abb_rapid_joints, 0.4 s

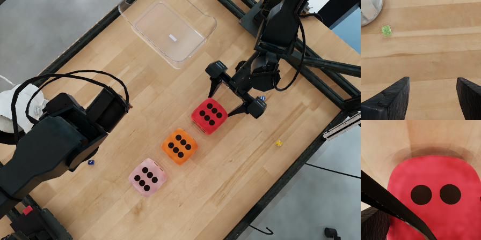R joints 27 82 21 14 19 -162, -85 -155 57, 0 71 -71, -100 0 0, 67. L joints 9 103 82 -64 -27 -78, 112 120 148, 47 -4 -88, -8 -100 0, 37. Camera -105 21 705, 11 -10 -99, -71 -71 0
T_ROB_R: MoveAbsJ [27.4,82.0,20.8,14.0,18.6,-161.9], vmax, fine, tool0;
T_ROB_R: g_MoveTo 67.0;
T_ROB_L: MoveAbsJ [9.2,103.0,81.8,-63.5,-26.7,-77.9], vmax, fine, tool0;
T_ROB_L: g_MoveTo 37.0;

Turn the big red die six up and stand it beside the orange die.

T_ROB_R: MoveAbsJ [27.3,83.0,20.3,15.8,18.2,-161.8], vmax, fine, tool0;
T_ROB_R: g_MoveTo 79.8;
T_ROB_L: g_MoveTo 36.1;
